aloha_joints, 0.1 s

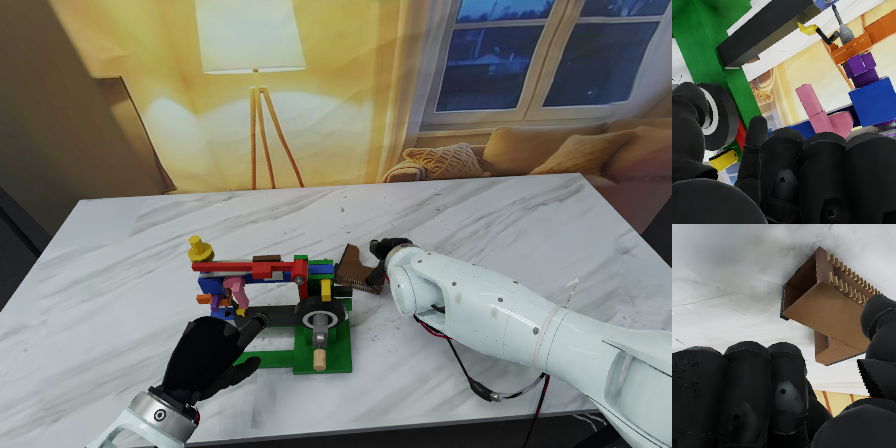R joints -42 -62 15 -70 -28 32 9, 585 -114 60, 19 46 -87, -95 32 -4, 58, tips -5 -107 212, 14 -174 211, -1 -111 118, 8 -116 107, 22 -114 97. L joints -62 44 111 -122 85 17 14, 364 128 175, 42 -50 -76, 84 -9 53, 42, tips -21 130 201, -9 171 195, -10 125 107, -2 127 93, 8 125 80. Camera 77 -4 704, 72 -1 -70, -4 -100 -2
[-1.083, 0.759, 1.929, -2.130, 1.476, 0.291, 0.245, 0.47, -0.021, 0.130, 0.201, -0.009, 0.171, 0.195, -0.010, 0.125, 0.107, -0.002, 0.127, 0.093, 0.008, 0.125, 0.080, -0.741, -1.081, 0.264, -1.229, -0.487, 0.557, 0.160, 0.64, -0.005, -0.107, 0.212, 0.014, -0.174, 0.211, -0.001, -0.111, 0.118, 0.008, -0.116, 0.107, 0.022, -0.114, 0.097]

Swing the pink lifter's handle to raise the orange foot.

[-1.047, 0.803, 1.897, -2.133, 1.397, 0.300, 0.259, 0.49, -0.021, 0.130, 0.201, -0.009, 0.171, 0.195, -0.010, 0.125, 0.107, -0.002, 0.127, 0.093, 0.008, 0.125, 0.080, -0.741, -1.081, 0.264, -1.229, -0.487, 0.557, 0.160, 0.66, -0.005, -0.107, 0.212, 0.014, -0.174, 0.211, -0.001, -0.111, 0.118, 0.008, -0.116, 0.107, 0.022, -0.114, 0.097]
